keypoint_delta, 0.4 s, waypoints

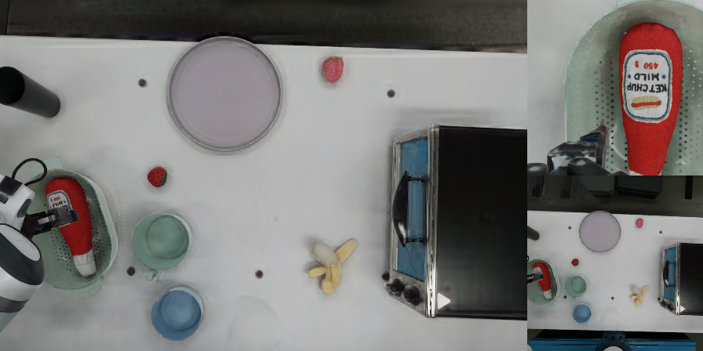R -419 915 -58, 0 100 0, 95 0 30, 85. Camera 1054, 1 100 4, 100 -1 0

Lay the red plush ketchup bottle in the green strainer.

R501463499495499495504500499
